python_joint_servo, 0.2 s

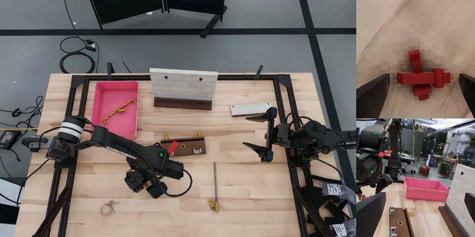R joints 3 1 0 4 13 -11, 25 -218 211, 17 98 6, 97 -18 18, 80. L joints -12 121 82 -65 10 131, -96 147 25, -11 27 -96, 79 61 9, 69. Camera -305 10 1041, 41 0 -91, 0 -100 -1
right.servo_j([0.053, 0.015, 0.002, 0.069, 0.229, -0.195])
right.gripper.move(0.080)
left.servo_j([-0.205, 2.106, 1.423, -1.138, 0.167, 2.282])
left.gripper.move(0.069)

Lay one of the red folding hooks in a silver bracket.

left.servo_j([-0.205, 2.119, 1.418, -1.129, 0.167, 2.285])
left.gripper.move(0.068)
